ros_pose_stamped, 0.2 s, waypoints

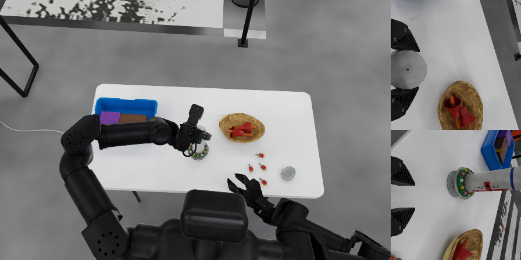R 334 -126 81, 62 50 -60, 63 -78 0, 36. L 486 48 229, 47 -16 -87, -33 -94 -1, 56. Camera -26 35 1298, 44 3 -90, 9 -100 1
right_pose: {position: {x: 0.3340, y: -0.1255, z: 0.0806}, orientation: {x: -0.844, y: -0.297, z: -0.421, w: 0.148}}
right_gripper: {position: 0.0361}
left_pose: {position: {x: 0.4865, y: 0.0484, z: 0.2289}, orientation: {x: 0.953, y: -0.164, z: 0.252, w: 0.040}}
left_gripper: {position: 0.0561}

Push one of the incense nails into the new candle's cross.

right_pose: {position: {x: 0.3207, y: -0.1620, z: 0.0808}, orientation: {x: -0.847, y: -0.317, z: -0.401, w: 0.145}}
right_gripper: {position: 0.0356}
left_pose: {position: {x: 0.4856, y: 0.0500, z: 0.2263}, orientation: {x: 0.943, y: -0.217, z: 0.245, w: 0.056}}
left_gripper: {position: 0.0427}
